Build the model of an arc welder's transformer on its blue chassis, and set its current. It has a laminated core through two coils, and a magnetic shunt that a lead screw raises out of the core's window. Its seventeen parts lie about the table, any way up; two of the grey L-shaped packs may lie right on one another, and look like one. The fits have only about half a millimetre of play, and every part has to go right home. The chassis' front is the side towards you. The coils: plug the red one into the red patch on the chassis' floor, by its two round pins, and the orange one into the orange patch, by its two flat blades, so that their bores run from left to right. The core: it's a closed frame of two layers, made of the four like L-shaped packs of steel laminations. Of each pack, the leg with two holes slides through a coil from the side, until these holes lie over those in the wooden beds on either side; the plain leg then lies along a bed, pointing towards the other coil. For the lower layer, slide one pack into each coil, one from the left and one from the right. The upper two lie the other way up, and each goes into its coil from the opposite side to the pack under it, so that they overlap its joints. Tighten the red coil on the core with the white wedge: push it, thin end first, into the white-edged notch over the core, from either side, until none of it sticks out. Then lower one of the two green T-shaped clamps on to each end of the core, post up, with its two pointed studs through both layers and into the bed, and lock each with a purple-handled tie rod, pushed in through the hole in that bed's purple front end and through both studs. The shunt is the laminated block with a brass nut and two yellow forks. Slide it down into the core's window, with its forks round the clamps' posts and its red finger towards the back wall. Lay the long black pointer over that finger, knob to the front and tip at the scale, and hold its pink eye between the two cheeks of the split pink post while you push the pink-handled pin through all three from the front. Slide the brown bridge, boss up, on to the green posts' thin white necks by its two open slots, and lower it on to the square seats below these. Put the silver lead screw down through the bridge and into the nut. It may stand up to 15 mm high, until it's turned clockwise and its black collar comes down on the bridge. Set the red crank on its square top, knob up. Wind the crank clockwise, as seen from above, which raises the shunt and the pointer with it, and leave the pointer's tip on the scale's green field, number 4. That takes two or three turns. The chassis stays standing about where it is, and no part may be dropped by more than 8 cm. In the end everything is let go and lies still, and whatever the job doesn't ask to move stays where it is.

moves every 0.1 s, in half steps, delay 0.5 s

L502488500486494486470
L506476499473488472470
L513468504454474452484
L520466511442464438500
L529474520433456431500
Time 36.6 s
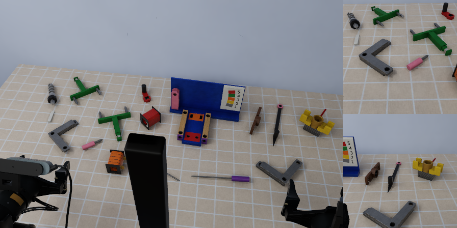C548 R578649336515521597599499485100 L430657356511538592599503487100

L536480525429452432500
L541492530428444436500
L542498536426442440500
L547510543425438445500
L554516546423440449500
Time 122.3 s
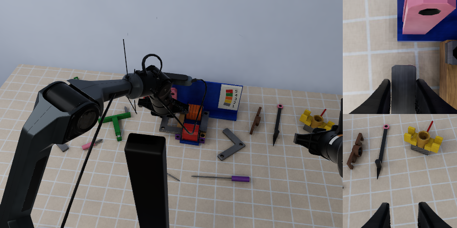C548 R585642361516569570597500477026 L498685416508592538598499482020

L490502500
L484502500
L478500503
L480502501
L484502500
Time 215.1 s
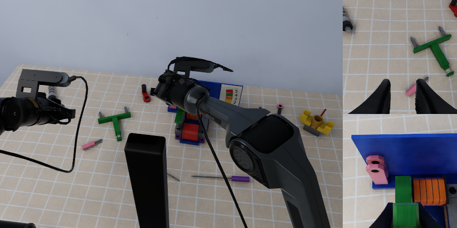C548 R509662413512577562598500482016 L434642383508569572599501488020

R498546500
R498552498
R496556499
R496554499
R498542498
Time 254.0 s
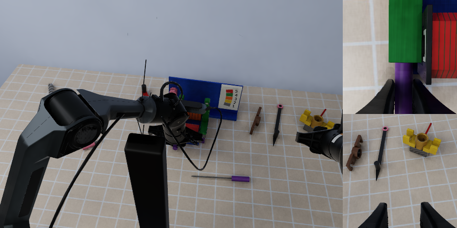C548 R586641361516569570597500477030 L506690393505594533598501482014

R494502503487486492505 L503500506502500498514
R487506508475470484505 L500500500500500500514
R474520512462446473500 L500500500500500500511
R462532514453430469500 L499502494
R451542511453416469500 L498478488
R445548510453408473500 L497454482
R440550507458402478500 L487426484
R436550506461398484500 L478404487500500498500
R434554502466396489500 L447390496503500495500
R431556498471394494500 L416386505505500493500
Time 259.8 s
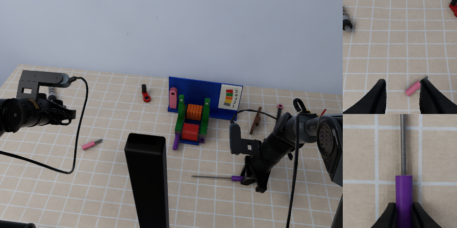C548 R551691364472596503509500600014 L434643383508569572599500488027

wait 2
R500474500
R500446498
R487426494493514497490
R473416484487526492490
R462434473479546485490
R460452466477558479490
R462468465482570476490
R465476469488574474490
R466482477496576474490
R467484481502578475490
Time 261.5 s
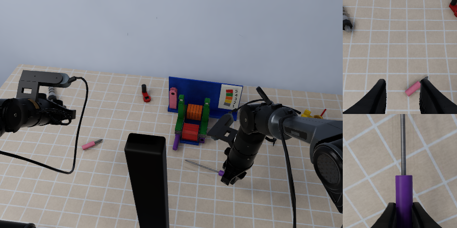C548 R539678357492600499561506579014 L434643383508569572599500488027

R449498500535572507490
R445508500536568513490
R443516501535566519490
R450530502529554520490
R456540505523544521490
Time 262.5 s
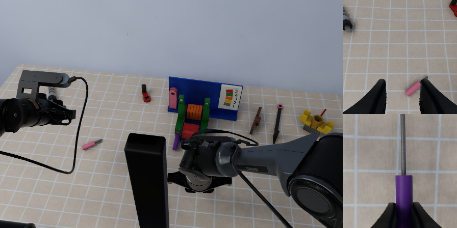C548 R520681352509596528599493493014 L434643383508569572599500488027

R502492524
R498492512
R499492508
R499492508
R499492508
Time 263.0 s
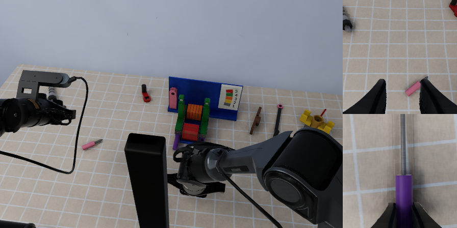C548 R518690357507595532598499481014 L434643383508569572599501488027

R499492508
R499494506
R501496504
R500496502
hold
hold
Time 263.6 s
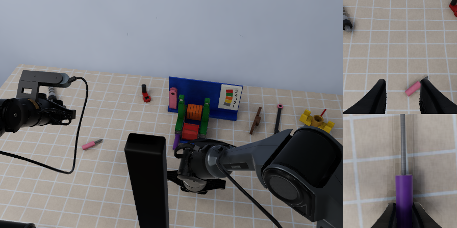C548 R518690358507594532598499481014 L434643383508569572599501488027

R497498490
R495498481
R497500482
R500502486
R504504499
R508504511
R505502509
R503504506
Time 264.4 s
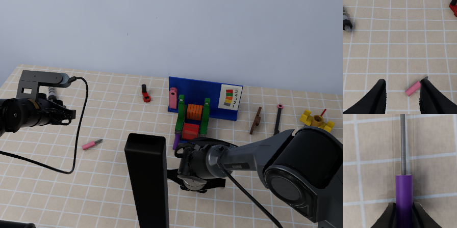C548 R517689358506594533598500482014 L434643383508569572599501488027

R500506500
R500506498
R500506498
R502506498
R502506498
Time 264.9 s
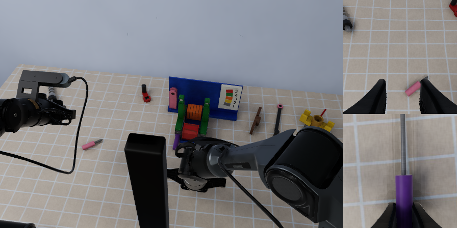C548 R518688359506594534598500482014 L434643383508569572599501488027

R502506498
R500504498
hold
hold
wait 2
R501500506
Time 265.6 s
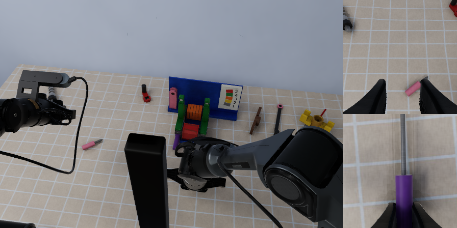C548 R518689359506594533598500482014 L434643383508569572599501488027

R502500512
R504498512
R504498514
R504500516
R504500514
R504498516
R505498517
R504498516
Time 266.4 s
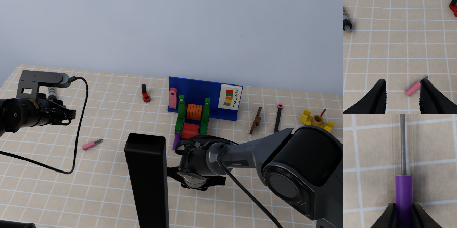C548 R518689361506594533598500481014 L434643383508569572599501488027

R504498516
R504498516
R504498514
R504498516
R505498517
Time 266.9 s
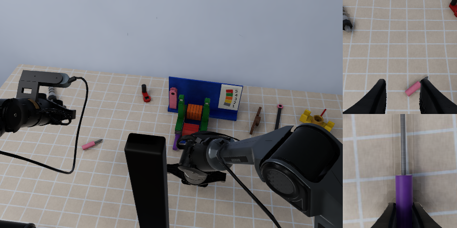C548 R519689363506594533598500482014 L434643383508569572599501488027

R504498514
R503498508
R503498504
hold
hold
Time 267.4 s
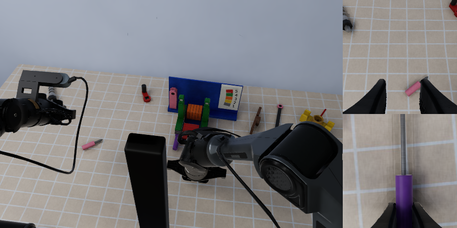C548 R519689366506594533598500482014 L434643383508569572599501488027

hold
hold
R501498508
R502496514502500500490
R502496516
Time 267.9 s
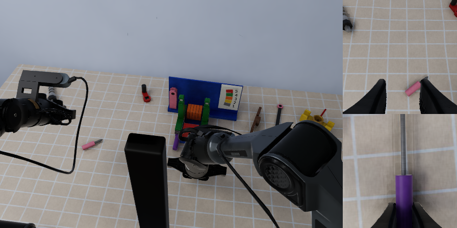C548 R519689367506594533598500482014 L434643383508569572599501488027

R503496518
R501496520
R501496520
R500496516
R502496516
R502496516
R503496518
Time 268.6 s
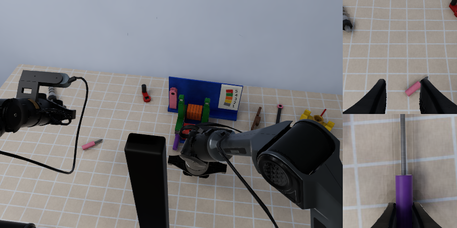C548 R520689370506594533598500482014 L434643383508569572599501488027

R500496514
R500496514
R502496516
R503496518
R502496514
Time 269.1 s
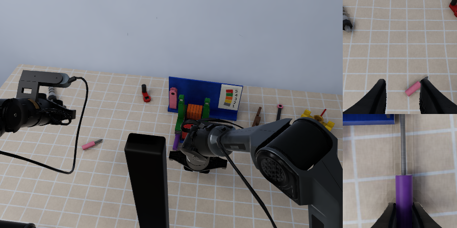C548 R520689373506594533598500481014 L434643383508569572599501488027

R502496514
R500496516
R503496518
R502496514
R500496512
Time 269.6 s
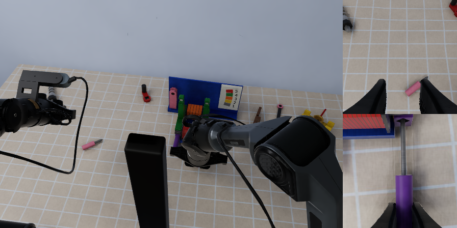C548 R521689376506594533598501481014 L434643383508569572599501488027

R500496514
R500496516
R500496514
R500496514
R502496516
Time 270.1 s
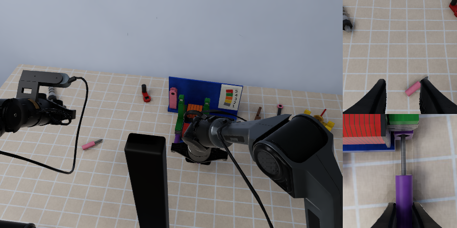C548 R521689379506594533598501481014 L434643383508569572599501488027

R500496516
R500496512
R500496512
R500496514
R500496516
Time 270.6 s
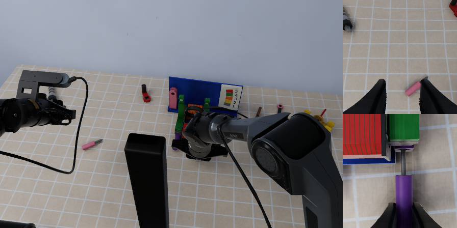C548 R522689382506594533598500481014 L434643383508569572599501488027

R500496514
R500494514
R500494514
R500494516
R500494514502498500490
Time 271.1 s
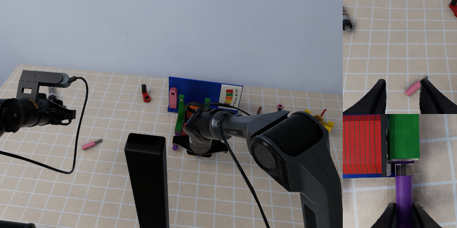C548 R522689385506594533598500481014 L434643383508569572599501488027

R502494512
R502494512
R502496512
R502496512
R502494512
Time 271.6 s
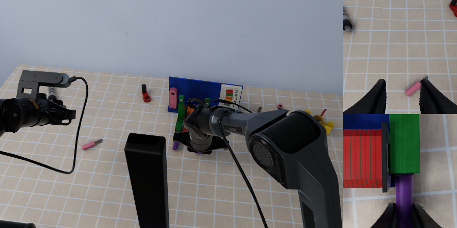C548 R523689387507595532598499482014 L434643383508569572599501488027

R502496512
R502496512
R502496512
R501498506502500500540
R498500500500500500540
R498502498500500500540
R497506490498498498540
R495482483498498498540
R494458477498498498524
R484430476499494508508
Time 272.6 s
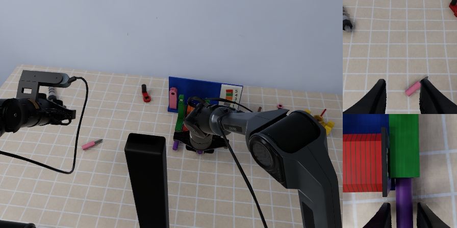C548 R523688388507594533598500481034 L434643383508569572599501488027

R472412476501492518500
R454398501521484543500
R446390528538478565500
R485392563560490564500
R525394585575506553500
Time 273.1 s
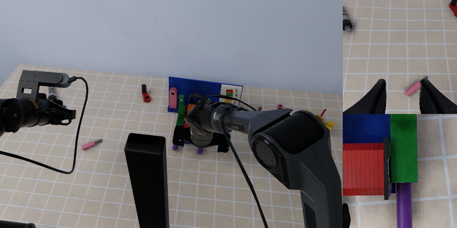C548 R523684389506594534598501482098 L434643383508569572599501488027

R579414583573526527500
R614428574566538510500
R639450552554546496500
R653466535544552485500
R662484514533554479500
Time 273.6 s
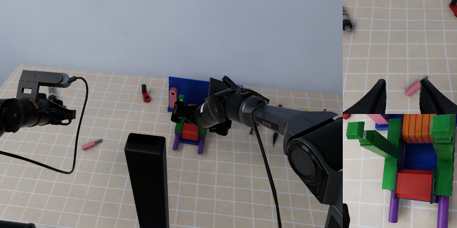C548 R517664395472580553593536494099 L434643383508569572599501488027

R664494499526552472500
R663508481518552469500
R661518469511552466500
R657536454502552463500
R653550444496552462500
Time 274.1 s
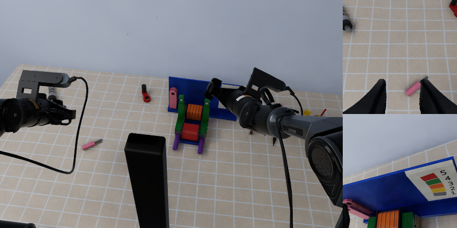C548 R543653410489549586589544486099 L434643383508569572599501488027

R638568437490546461500
R628580434484542462500
R595590449481528470500
R569592463481518479500
R547574491488508490500
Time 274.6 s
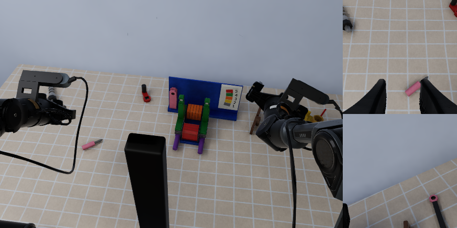C548 R576654407531536588587526458099 L434643383508569572599501488027

R532552513495502495500
R515526516
R502508510
R494502501
R494502499
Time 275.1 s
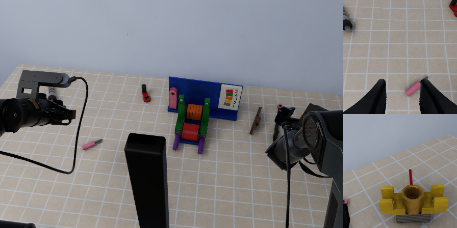C548 R600670398558535573578503437099 L434643383508569572599501488027

R494502499
R494502499
R493502497
R493502497
R495504497
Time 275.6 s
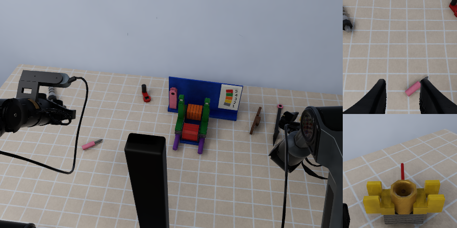C548 R603675400559535572577501436099 L434643383508569572599501488027

R497504496
R497504496
R498504498
hold
hold
hold
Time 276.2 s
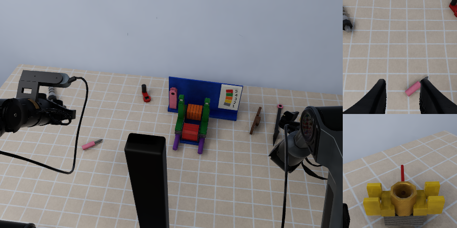C548 R603674400560534573577501436099 L434643383508569572599501488027

hold
R510512511
R520524523
R525530535
R532530540
R532520536
R527512534
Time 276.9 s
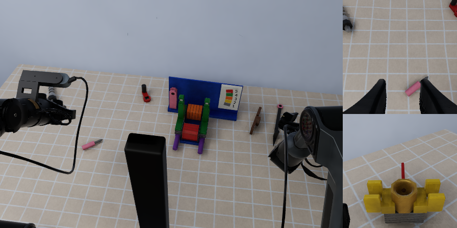C548 R603675400559535573577501437099 L434643383508569572599501488027

R525506531
R523506529
R515506520
R510504513
R505502507
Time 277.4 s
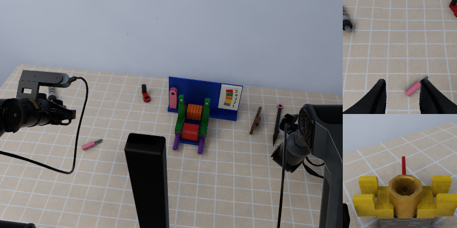C548 R607682405559535573578500437099 L434643383508569572599501488027

R503500506
R503500506
R503500506
R503500504
hold
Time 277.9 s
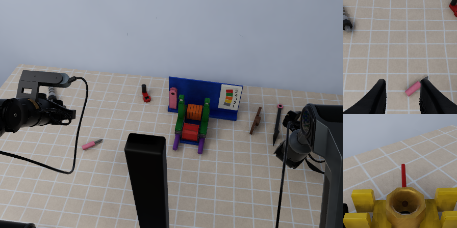C548 R610683409559534573577501437099 L434643383508569572599501488027

hold
hold
R500500500500498500478
R500498500500498500478
R500500500500500500488
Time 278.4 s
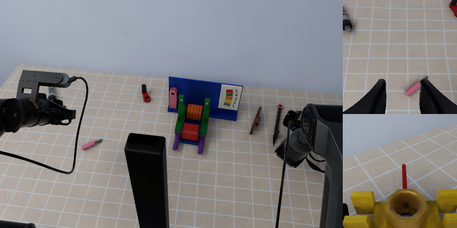C548 R611683409559535573577501437099 L434643383508569572599501488027

R500500500500500500488
R500500500500500500488
hold
hold
hold
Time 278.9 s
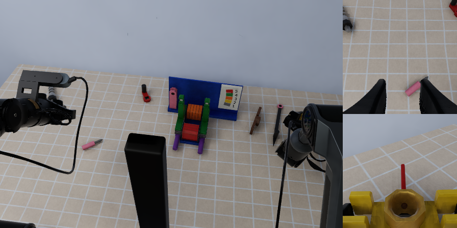C548 R611683410559535573578501437090 L434643383508569572599501488027

hold
R500474500
R500450500
R481418509501498496490
R467384519507496493490
R432362533512492488490
R399356544516488487490
R375366543517484489490
R364374537517484491490
R360386525515484494490
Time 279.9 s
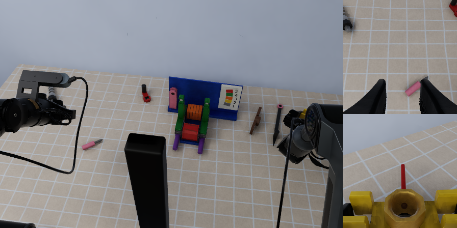C548 R609680409557539572579499438090 L434643383508569572599501488027

R357392516514482496490
R353400506512482498490
R350404499512482500490
R349412489510480502490
R349418480509480503490
